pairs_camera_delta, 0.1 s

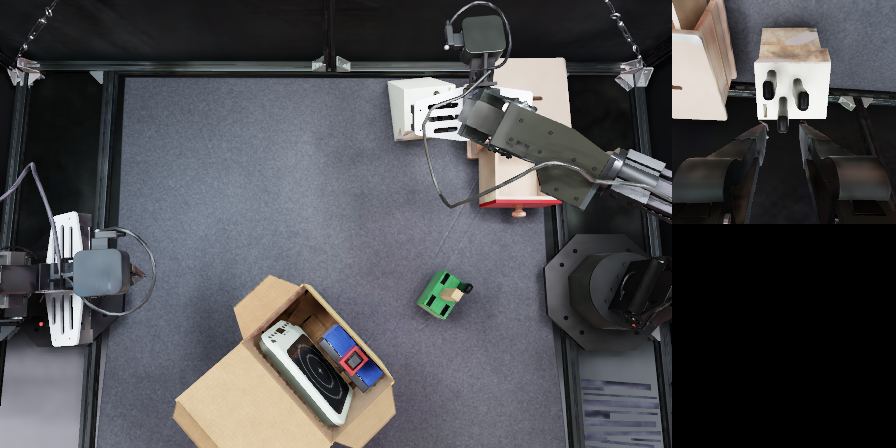R 169 -174 685, -6 -34 94, -100 9 -3, 24. L -270 70 625, 44 9 89, -10 -98 15, 0. Camera 857, 0 -14 -99

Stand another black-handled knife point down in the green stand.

R: position x=-1 y=-13 z=+9 rotation rx=+1.2 ry=-0.6 rz=+0.3 grip=+1 | L: position x=+0 y=+0 z=+0
